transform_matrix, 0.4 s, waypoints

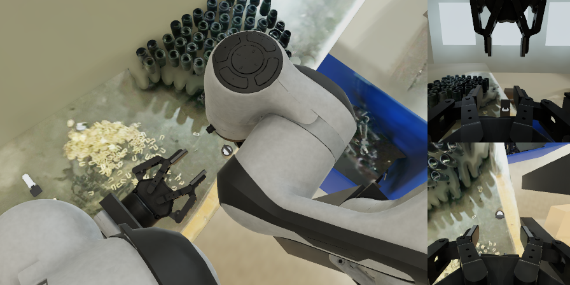R 313 -124 184, 0 0 -100, -100 1 0, 58. L 326 -33 123, 3 -100 3, -100 -3 0, 45. Camera 210 5 892, 15 -13 -98, -65 -76 0
right matrix: -0.005 -1.000 0.002 0.313 -1.000 0.005 -0.001 -0.124 0.001 -0.002 -1.000 0.184; gripper: 0.058
left matrix: 0.000 -1.000 0.031 0.326 0.027 -0.031 -0.999 -0.033 1.000 0.000 0.027 0.123; gripper: 0.045

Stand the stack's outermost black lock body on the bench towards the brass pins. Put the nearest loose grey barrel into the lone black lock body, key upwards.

right matrix: -0.005 -1.000 0.003 0.313 -1.000 0.005 -0.001 -0.124 0.001 -0.003 -1.000 0.184
left matrix: 0.031 -0.999 0.011 0.312 0.011 -0.011 -1.000 -0.033 0.999 0.031 0.011 0.136
